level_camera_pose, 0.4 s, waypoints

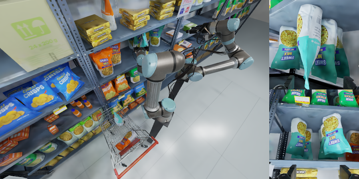R 470 451 970, -59 42 68, -75 1 -66, 79. L 66 615 988, 4 19 98, -100 8 3, 88. Camera 844, 0 81 59, 100 0 0
R618613493441542568425501434079 L517654497504519598400508503088

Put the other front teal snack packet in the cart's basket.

R618613493441542568425501434080 L525655528514518597401508513088
